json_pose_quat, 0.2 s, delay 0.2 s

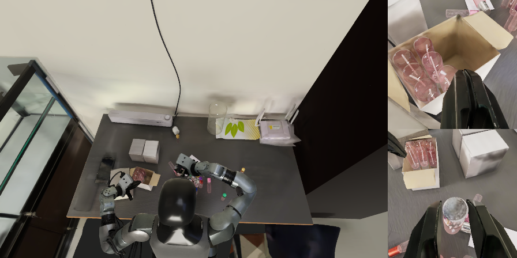R 280 54 188, 25 78 -58, 95 -31 0, 22. L 224 247 90, 58 -62 -52, -74 -67 -2, 0. Camera -114 -42 1103, 56 3 -83, 7 -100 1
{"right": {"position": [0.280, 0.054, 0.188], "rotation": [0.273, -0.718, -0.522, -0.371], "gripper": 0.022}, "left": {"position": [0.224, 0.247, 0.090], "rotation": [0.189, 0.795, -0.360, 0.450], "gripper": 0.000}}

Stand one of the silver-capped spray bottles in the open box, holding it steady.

{"right": {"position": [0.283, 0.064, 0.190], "rotation": [0.275, -0.718, -0.519, -0.374], "gripper": 0.012}, "left": {"position": [0.222, 0.247, 0.086], "rotation": [0.192, 0.803, -0.353, 0.440]}}
